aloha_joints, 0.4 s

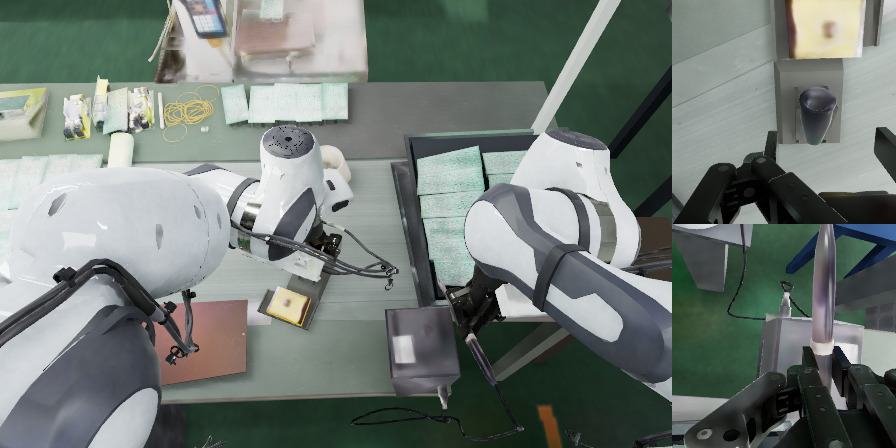R joints 3 -31 14 -157 24 106 -11, 236 -159 207, -37 20 -91, -14 95 27, 17. L joints -33 1 8 -145 -2 146 -5, 417 108 111, 0 -1 -100, 36 93 -1, 72. Camera 9 53 951, 49 0 -87, -1 -100 0
[-0.581, 0.016, 0.138, -2.527, -0.028, 2.549, -0.092, 0.82, 0.049, -0.549, 0.243, -2.746, 0.419, 1.847, -0.185, 0.19]

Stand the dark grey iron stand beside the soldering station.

[-0.582, 0.094, 0.128, -2.533, -0.036, 2.624, -0.085, 0.82, 0.050, -0.549, 0.243, -2.746, 0.419, 1.847, -0.185, 0.00]
